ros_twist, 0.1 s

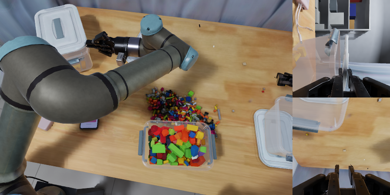R 594 -431 202, 70 10 -70, -14 99 0, 22. L 633 332 184, -2 100 -5, 0 5 100, 12. Camera 151 3 804, 41 8 -91, 17 -98 0

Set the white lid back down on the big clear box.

right_twist: {linear: {x: 0.000, y: 0.000, z: 0.000}, angular: {x: 0.00, y: 0.00, z: 0.00}}
right_gripper: {position: 0.022}
left_twist: {linear: {x: -0.001, y: 0.002, z: -0.004}, angular: {x: 0.00, y: 0.00, z: 0.00}}
left_gripper: {position: 0.000}
